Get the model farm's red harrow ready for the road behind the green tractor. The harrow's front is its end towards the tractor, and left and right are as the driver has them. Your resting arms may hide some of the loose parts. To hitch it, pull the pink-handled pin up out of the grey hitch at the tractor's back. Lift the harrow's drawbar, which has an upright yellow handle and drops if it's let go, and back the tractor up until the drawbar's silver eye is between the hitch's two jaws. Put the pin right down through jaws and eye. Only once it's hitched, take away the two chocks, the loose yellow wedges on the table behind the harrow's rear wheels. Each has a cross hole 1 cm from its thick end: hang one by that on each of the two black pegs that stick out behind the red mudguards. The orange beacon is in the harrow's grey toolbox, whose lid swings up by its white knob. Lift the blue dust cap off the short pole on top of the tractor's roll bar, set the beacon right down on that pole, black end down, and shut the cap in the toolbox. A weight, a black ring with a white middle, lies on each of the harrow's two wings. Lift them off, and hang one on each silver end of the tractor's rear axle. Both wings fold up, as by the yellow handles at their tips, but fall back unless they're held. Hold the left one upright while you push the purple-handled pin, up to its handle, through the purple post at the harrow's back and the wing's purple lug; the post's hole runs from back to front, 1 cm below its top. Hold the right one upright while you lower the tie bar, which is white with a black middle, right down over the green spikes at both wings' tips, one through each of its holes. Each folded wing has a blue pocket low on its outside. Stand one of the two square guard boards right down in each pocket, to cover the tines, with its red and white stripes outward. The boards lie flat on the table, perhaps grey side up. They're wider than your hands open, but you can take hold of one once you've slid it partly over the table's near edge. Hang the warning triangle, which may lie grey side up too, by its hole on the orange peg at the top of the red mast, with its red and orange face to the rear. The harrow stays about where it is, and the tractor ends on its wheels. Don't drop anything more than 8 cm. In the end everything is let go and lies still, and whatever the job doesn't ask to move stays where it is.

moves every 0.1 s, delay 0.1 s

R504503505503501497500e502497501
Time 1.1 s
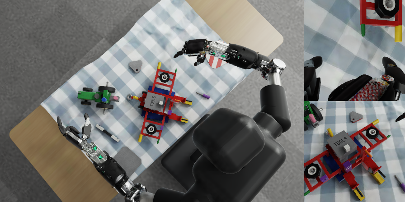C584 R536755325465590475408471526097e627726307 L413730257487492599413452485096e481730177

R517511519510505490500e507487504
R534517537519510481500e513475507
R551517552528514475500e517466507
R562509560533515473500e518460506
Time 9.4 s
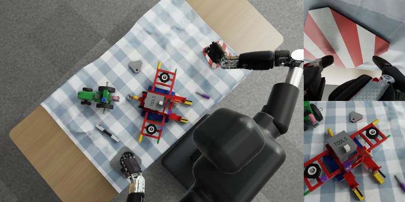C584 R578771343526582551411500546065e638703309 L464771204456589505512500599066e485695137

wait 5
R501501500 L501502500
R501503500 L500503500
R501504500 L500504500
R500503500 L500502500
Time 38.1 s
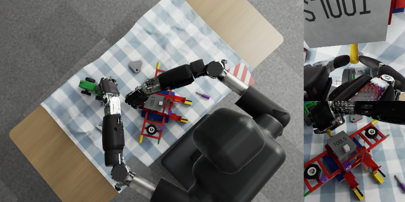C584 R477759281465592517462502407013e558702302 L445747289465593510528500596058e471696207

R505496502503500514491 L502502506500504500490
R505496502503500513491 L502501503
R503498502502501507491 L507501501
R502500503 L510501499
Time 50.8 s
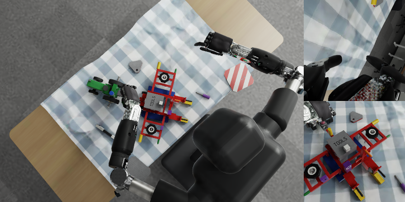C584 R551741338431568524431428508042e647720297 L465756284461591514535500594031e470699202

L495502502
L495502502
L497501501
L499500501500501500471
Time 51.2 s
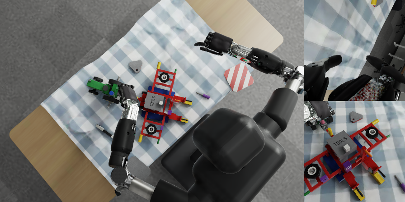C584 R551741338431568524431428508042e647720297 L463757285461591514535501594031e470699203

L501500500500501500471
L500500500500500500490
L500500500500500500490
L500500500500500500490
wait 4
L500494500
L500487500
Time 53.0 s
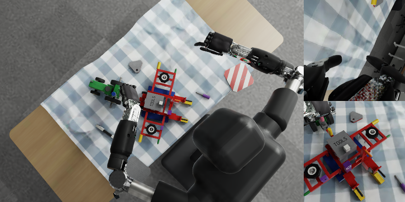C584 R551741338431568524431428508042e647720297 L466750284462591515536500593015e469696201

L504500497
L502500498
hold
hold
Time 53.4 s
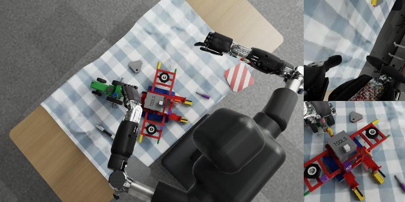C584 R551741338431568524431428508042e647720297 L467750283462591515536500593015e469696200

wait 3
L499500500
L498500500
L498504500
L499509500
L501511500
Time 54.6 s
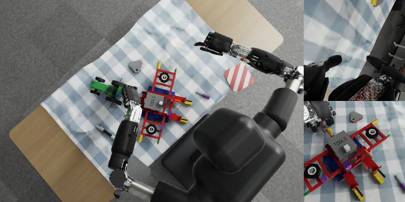C584 R551741338431568524431428508042e647720297 L467754283461591515536500593015e469698201

L500508499
L500507499
L501506499
L502506498
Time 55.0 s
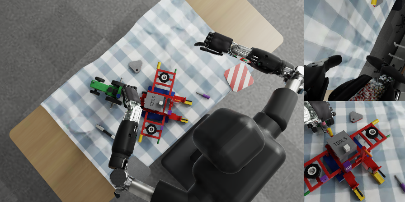C584 R551741338431568524431428508042e647720297 L466755284461591516536499593015e469698201

L502506498
L502506498
L502506498
L502506498
L502506498
L502506498
L502506498
L502506498
L502506498
L502506498
L502506498
L502501498
L502497498
L502493498
L501490500
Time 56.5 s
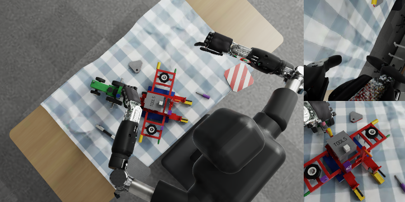C584 R551741338431568524431428508042e647720297 L466754283461591515536500593015e469698201

L501490500
L501489500
L501493501
L502496502
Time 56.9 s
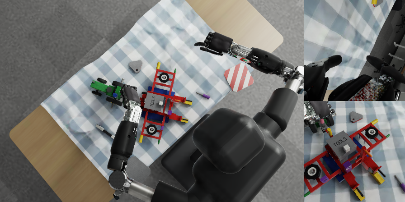C584 R551741338431568524431428508042e647720297 L466751283461591514536501593015e469696200

L501498501
L501498501
L502498501
L502499502
L501499502
hold
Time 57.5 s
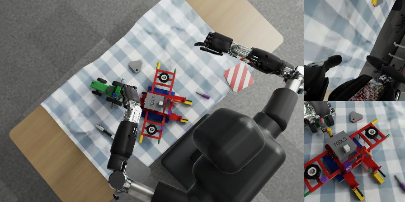C584 R551741338431568524431428508042e647720297 L466751283461591514536501593015e469696200

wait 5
L500500499
hold
L499504499
L499508499
L499511499
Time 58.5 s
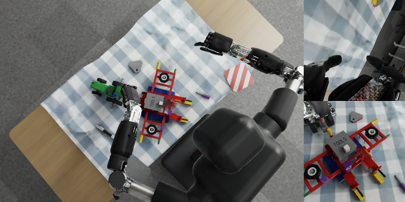C584 R551741338431568524431428508042e647720297 L466751283461591515536500593015e469696200

L500510499
L499509499
L499508499
L499508498
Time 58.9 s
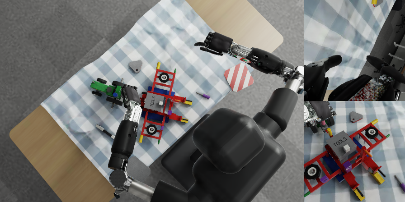C584 R551741338431568524431428508042e647720297 L467754283462591515536500593015e469698201

L499508498
L499506498
L499504499
L499504498
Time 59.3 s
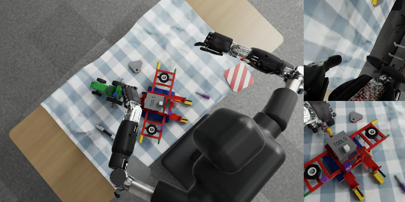C584 R551741338431568524431428508042e647720297 L466756283461591515536500593015e469698201

L500504498
L500503498
L500503498
L500503498
L500503498
L499502498
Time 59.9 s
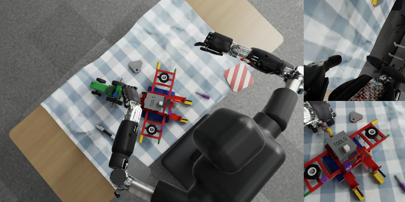C584 R551741338431568524431428508042e647720297 L466756283461591515536500593015e470699201

L499502498
L499502498
L499501498
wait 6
L500501500500499500522
L500501500500499500522
L499500500500500500514
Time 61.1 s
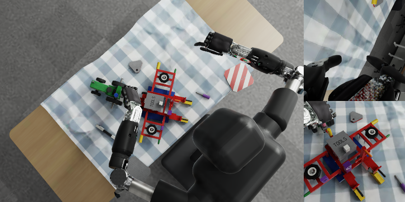C584 R551741338431568524431428508042e647720297 L466757283461591514536501593019e470699201

L500496504
L500496503
L501497502
L501498501
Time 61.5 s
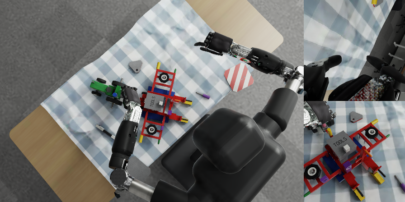C584 R551741338431568524431428508042e647720297 L466757283461591514536501593025e470699201

R497501495505500498505 L505497500
R493502491510499495505 L510495499
R493501491508498496500 L509495499
R493500492507498497507 L508494498500500500505
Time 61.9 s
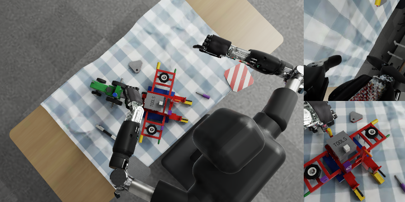C584 R549741336433569529429430501043e646720298 L469756283462591514536500593025e469698201

R493501491509499496507 L509493497500499500505
R493501490510498496505 L511492496
R493501491508498497500 L510493496
R494501493506499497507 L505492493499499498513
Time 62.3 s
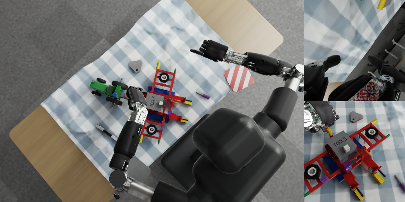C584 R546742332437568537425435491046e645719299 L473753281462591514535500594026e469697200

R495500494506499497507 L501492489498499497513
R496500494506499497505 L499492487498499497509
R496501494505499498500 L499492487498498497500
R495501494505499498500 L499493487498498497500
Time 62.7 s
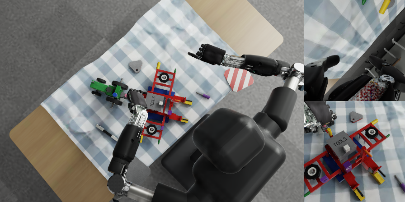C584 R545742330439567542423438485049e644719300 L474750277465593511533501594037e468695197

R495500494506499498500 L499493487499498498500
R496500495504499498500 L499495490499498498500
R497500496504499498507 L499499489499498498517
R496500496505499498507 L500502486499499498517e498492491
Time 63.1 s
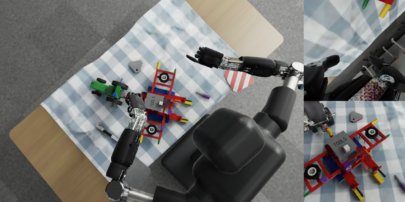C584 R543743327440566545421442480050e643719301 L473747273468594509531502595041e467692192

R496500495506499498505 L499503484499498498510e498491490
R496500494506499498500 L498500485
R496501494505499497500 L499501485499498499500
R495501494505499497500 L499503484499498498500
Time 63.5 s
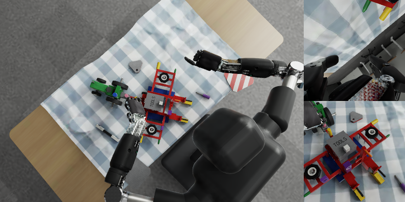C584 R542743325442564550420446475052e642719302 L473748267470595508529502596051e466690188

R496500496505500498500 L500503487
R496500495504499499507 L499503487500498500516
R496500494505499498507 L500504485500498500516
R496501494505499498505 L499505484500498500510
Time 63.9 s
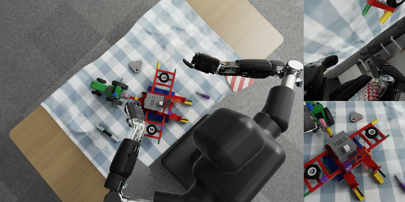C584 R540744323443562554418451471054e640719303 L473748262471595507526501596060e466689184

R495501494505499498500 L499505484
R495501494505499498500 L499505484501498500500
R495500494505499498500 L499504484
R496500495504499498500 L499504486
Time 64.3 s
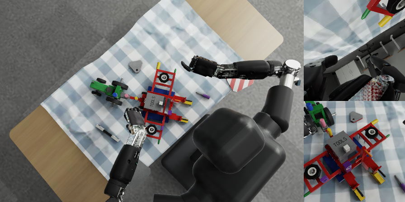C584 R538744321445560558417456466055e638720304 L473750256470595507524500597064e466688179

R494501492507499497507 L499503492
R492502489510499496507 L500502497
R491502488510498496505
R494501492506498498500
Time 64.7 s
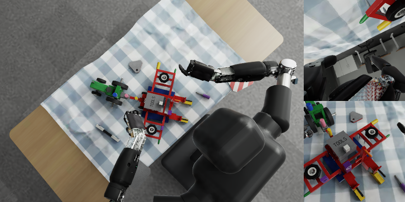C584 R536745318447556564415465461058e635721305 L473750253470595507524500597064e467688177

R494501492506499497507
R493501491509499496507
R492501489509498496506
R493501491507498497500
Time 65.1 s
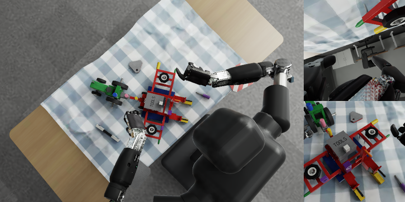C584 R533746315449551569414474456061e632723306 L473751253470595507524500597064e467688177

R494501492507498497507
R494501493507499497506
R495501493506499498505
R495501494505499498500
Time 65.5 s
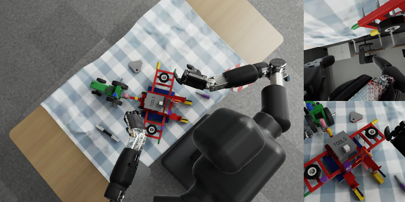C584 R531746311449545573414482452064e628725307 L473751253470595507524500597064e467688177

R496502495505499498500
R496501496504499498500
R497501496503500498500
R497500497503500499507
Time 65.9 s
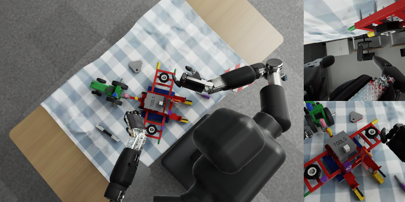C584 R530746309450542576414488450065e626726307 L473751253470595507524500597064e467688177

R497501497503499499507
R497501497503499498505
R498501497503500498500
R498501497503500499500
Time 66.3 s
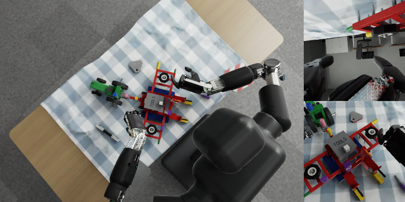C584 R529747308450540577414492449068e624728307 L473751253470595507524500597064e467688177

R497501497503499499500e498508496
R497501497503499499500e498509495
R498501497503500499500
R498501498503500498500
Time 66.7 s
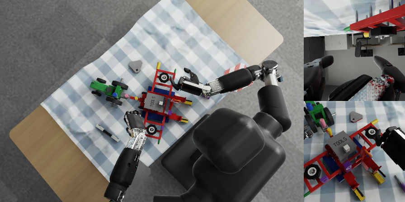C584 R528747307450537578415495448068e623730306 L473751253470595507524500597064e467688177

R498501497503500498500
R498500497503500499500
R497500497502499499500
R498500499e499507495
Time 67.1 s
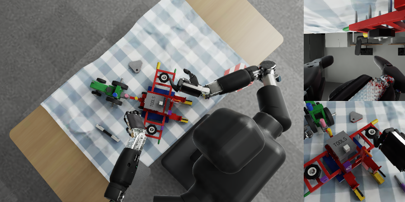C584 R527747306451535580415499448068e622731306 L473751253470595507524500597064e467688177

Re501507495
hold
hold
hold
